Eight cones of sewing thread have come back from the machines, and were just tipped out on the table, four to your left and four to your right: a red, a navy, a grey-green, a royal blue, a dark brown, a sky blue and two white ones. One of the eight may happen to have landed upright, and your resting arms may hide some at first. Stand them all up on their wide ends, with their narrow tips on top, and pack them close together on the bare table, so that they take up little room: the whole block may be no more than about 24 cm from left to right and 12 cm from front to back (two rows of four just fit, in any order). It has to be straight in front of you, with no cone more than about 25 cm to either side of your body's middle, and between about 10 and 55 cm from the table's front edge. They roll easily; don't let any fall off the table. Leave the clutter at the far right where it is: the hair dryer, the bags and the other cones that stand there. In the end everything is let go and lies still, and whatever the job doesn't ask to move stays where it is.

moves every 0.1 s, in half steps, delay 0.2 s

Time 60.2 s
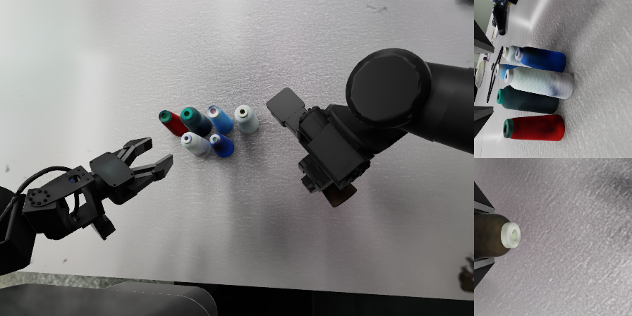C576 R519650264505599491580501560046e576558241 L438638278555560558420518557059e335593210

R483492505520500517490 L471512487484472479500
R482496504518498517490 L469512488484470479500
R480498504518498517490 L465514487484470479500
R478498504518498517490 L462512485482472479500
R476498503517498515490 L460512485480472482500e487468478
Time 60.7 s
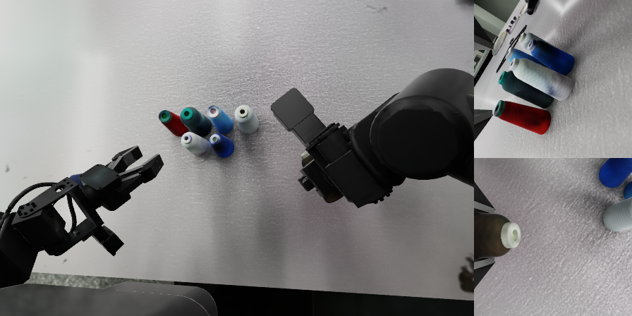C576 R515647267490599509579502561046e580554229 L432639276551556566415541532063e332587199

R476498503517500515490 L461512487480472482500
R474498501518500517490 L460512485480470482500
R476500501516498517490 L460512485480470483500
R475502499515498515490 L462512485478472484500
R476502501517500515490 L463508487478472484500
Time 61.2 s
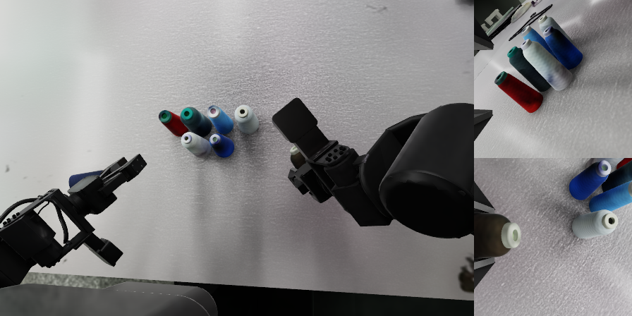C576 R509647270476594526578502563046e582551219 L423641274544558569420559501063e330581193

R473500499516500517490 L463506487479470486500
R475502499516498517490 L465506487477470488500
R476502501515498515490 L465506487477470488500
R478504500515500515490 L463506489477470488500
R478502502516500517490 L463508489478470490500
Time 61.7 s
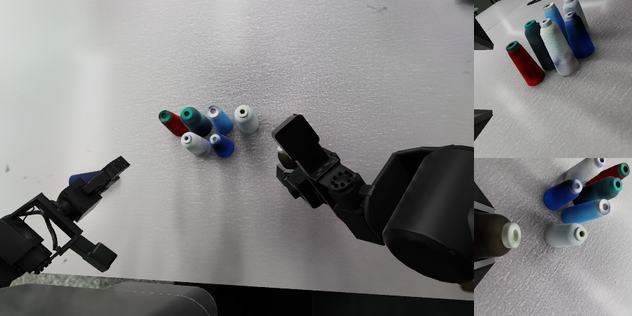C576 R502646272463583541576502564046e582551214 L413644271533567567432566468063e330576188

R478504500515498515490 L464504491478470492500
R478504500515498515490 L463504489476468493500
R476504503515498515490 L463504489476468494500
R478504502515500515490 L464504491479468496500
R476504505518500517490 L464504491479468498500
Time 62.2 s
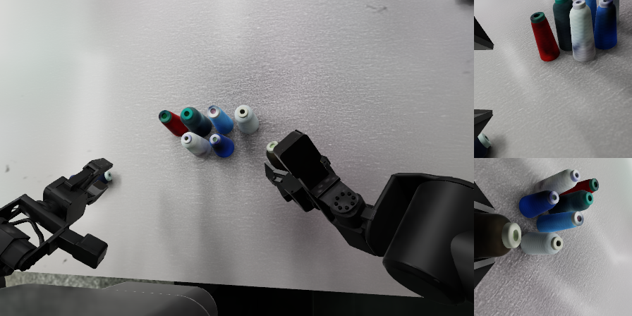C576 R496646274451569553575503566046e582553214 L403646268521578559451560437063e331575183

R478504502517498515490 L466504492479466498500
R480506502515498515490 L466502494482466500500
R480504504517500515490 L470502494482466502500
R482506504517500515490 L475502495482466502500
R484504503515498515490 L479502498482466504500
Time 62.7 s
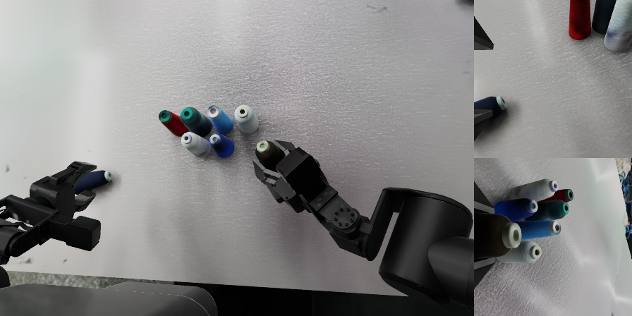C576 R490645276442552563574502567046e581559219 L394648265505589546473546415063e338581178

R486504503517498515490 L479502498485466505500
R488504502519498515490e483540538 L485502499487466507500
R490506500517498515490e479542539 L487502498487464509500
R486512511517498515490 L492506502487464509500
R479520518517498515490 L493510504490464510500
